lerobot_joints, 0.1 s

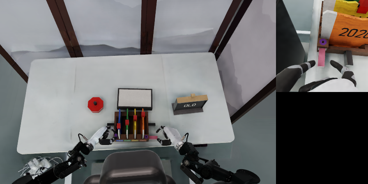R joints 20 -42 26 110 -84 -21 -29, 322 -140 64, 0 72 -69, 100 7 7, 31, tips -31 129 184, -36 175 192, -34 130 137, -57 132 135, -75 133 133. L joints -14 31 -34 -102 70 17 17, 323 80 68, -1 -95 -32, 100 0 -5, 13, tips 46 132 180, 52 163 188, 48 129 136, 70 131 131, 89 132 128. Camera 1 -12 1275, 43 -2 -90, -1 -100 2
{"right_j1.pos": 19.9, "right_j2.pos": -41.9, "right_j3.pos": 25.6, "right_j4.pos": 109.9, "right_j5.pos": -83.7, "right_j6.pos": -21.1, "right_j7.pos": -28.7, "right_grip.pos": 33, "right_thumb_x.pos": -30.6, "right_thumb_y.pos": 129.4, "right_thumb_z.pos": 184.1, "right_index_x.pos": -36.1, "right_index_y.pos": 175.2, "right_index_z.pos": 192.4, "right_middle_x.pos": -34.3, "right_middle_y.pos": 130.2, "right_middle_z.pos": 137.1, "right_ring_x.pos": -57.0, "right_ring_y.pos": 132.4, "right_ring_z.pos": 135.2, "right_little_x.pos": -75.4, "right_little_y.pos": 132.6, "right_little_z.pos": 133.3, "left_j1.pos": -14.3, "left_j2.pos": 31.4, "left_j3.pos": -34.0, "left_j4.pos": -102.3, "left_j5.pos": 70.1, "left_j6.pos": 16.7, "left_j7.pos": 17.2, "left_grip.pos": 15, "left_thumb_x.pos": 46.2, "left_thumb_y.pos": 132.1, "left_thumb_z.pos": 180.0, "left_index_x.pos": 52.3, "left_index_y.pos": 162.8, "left_index_z.pos": 187.6, "left_middle_x.pos": 48.0, "left_middle_y.pos": 129.2, "left_middle_z.pos": 135.7, "left_ring_x.pos": 69.6, "left_ring_y.pos": 130.5, "left_ring_z.pos": 131.1, "left_little_x.pos": 88.7, "left_little_y.pos": 132.3, "left_little_z.pos": 128.3}

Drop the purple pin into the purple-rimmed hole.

{"right_j1.pos": 19.9, "right_j2.pos": -41.9, "right_j3.pos": 25.6, "right_j4.pos": 109.9, "right_j5.pos": -83.7, "right_j6.pos": -21.1, "right_j7.pos": -28.7, "right_grip.pos": 39, "right_thumb_x.pos": -30.4, "right_thumb_y.pos": 130.1, "right_thumb_z.pos": 183.7, "right_index_x.pos": -36.1, "right_index_y.pos": 174.9, "right_index_z.pos": 192.4, "right_middle_x.pos": -34.3, "right_middle_y.pos": 130.2, "right_middle_z.pos": 137.1, "right_ring_x.pos": -57.0, "right_ring_y.pos": 132.4, "right_ring_z.pos": 135.2, "right_little_x.pos": -75.4, "right_little_y.pos": 132.6, "right_little_z.pos": 133.3, "left_j1.pos": -14.1, "left_j2.pos": 31.1, "left_j3.pos": -33.7, "left_j4.pos": -101.1, "left_j5.pos": 70.3, "left_j6.pos": 16.6, "left_j7.pos": 16.4, "left_grip.pos": 0, "left_thumb_x.pos": 46.3, "left_thumb_y.pos": 131.9, "left_thumb_z.pos": 180.1, "left_index_x.pos": 52.3, "left_index_y.pos": 162.8, "left_index_z.pos": 187.6, "left_middle_x.pos": 47.9, "left_middle_y.pos": 129.2, "left_middle_z.pos": 135.6, "left_ring_x.pos": 69.6, "left_ring_y.pos": 130.5, "left_ring_z.pos": 131.1, "left_little_x.pos": 88.7, "left_little_y.pos": 132.3, "left_little_z.pos": 128.2}
